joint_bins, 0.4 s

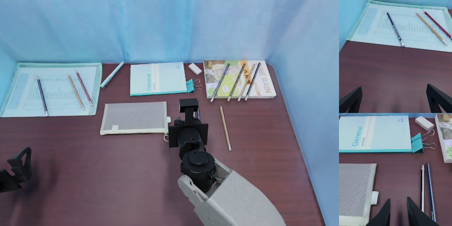R joints 11 -31 34 116 -42 -27 -42, 463 -115 62, 81 6 -58, 7 -100 -1, 20. L joints -45 28 3 -127 34 17 -25, 352 342 90, 85 15 -51, 17 -99 0, 79. Camera 250 -69 553, 43 -1 -90, -1 -100 0

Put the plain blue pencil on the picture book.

144 128 108 133 127 121 132 57 128 128 128 128 128 128 128 228
